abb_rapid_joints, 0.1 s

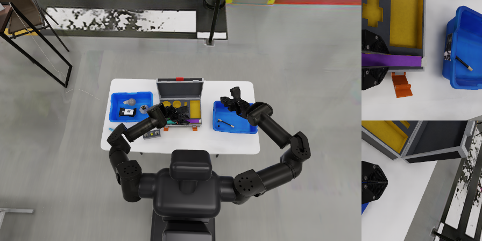R joints -77 -67 86 -102 -84 30 -5, 569 -234 200, 61 37 -71, 52 -86 0, 0. L joints -49 34 -63 -101 14 47 -49, 437 -4 96, 4 -58 -81, -100 -6 0, 21. Camera 26 19 1330, 31 2 -95, 5 -100 0
T_ROB_R: MoveAbsJ [-76.9,-66.8,86.4,-101.9,-84.3,30.3,-5.0], vmax, fine, tool0;
T_ROB_R: g_MoveTo 0.0;
T_ROB_L: MoveAbsJ [-49.5,34.1,-63.1,-100.6,14.4,46.9,-49.3], vmax, fine, tool0;
T_ROB_L: g_MoveTo 20.7;

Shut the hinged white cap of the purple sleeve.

T_ROB_L: MoveAbsJ [-49.1,33.8,-63.3,-100.0,14.0,46.0,-48.9], vmax, fine, tool0;
T_ROB_L: g_MoveTo 7.7;
